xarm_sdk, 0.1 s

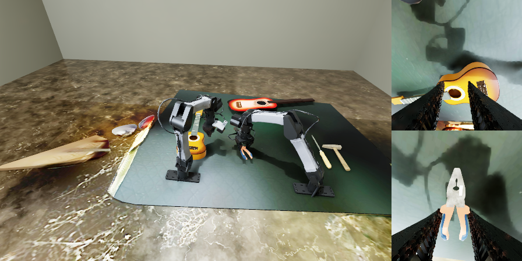R 236 11 62, 1 -1 -100, 43 -90 1, 50. L 254 224 148, 12 -7 -99, -93 34 -13, 44. Camera -812 170 914, 81 11 -57, 14 -99 0
right.set_servo_cartesian([235.8, 11.4, 62.0, 179.5, -0.1, 25.3])
right.set_gripper_position(452)
left.set_servo_cartesian([253.7, 224.2, 148.4, -172.3, -1.2, -110.3])
left.set_gripper_position(399)

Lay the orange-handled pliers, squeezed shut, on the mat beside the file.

right.set_servo_cartesian([231.8, 5.7, 71.0, 179.5, 0.8, 25.2])
right.set_gripper_position(80)
left.set_servo_cartesian([253.9, 224.0, 148.4, -172.3, -1.2, -110.3])
